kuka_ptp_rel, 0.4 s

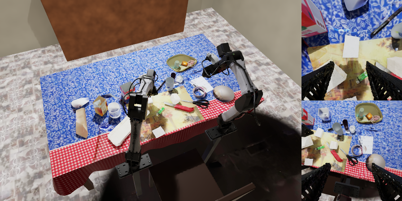R joints -8 75 92 -80 -10 -15, 279 -314 299, 46 13 -88, 17 -98 -5, 93. L joints -34 122 102 -54 -5 -26, 407 53 93, 28 -8 -96, -14 -99 4, 75. Camera -420 383 1233, 55 -23 -80, -39 -92 0

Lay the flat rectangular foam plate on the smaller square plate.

R: PTP_REL {A1 -2.88, A2 1.14, A3 2.96, A4 -1.84, A5 0.00, A6 0.59}
R: GRIP(94.0)
L: PTP_REL {A1 0.04, A2 1.01, A3 -1.14, A4 2.10, A5 -0.02, A6 0.34}
L: GRIP(76.6)
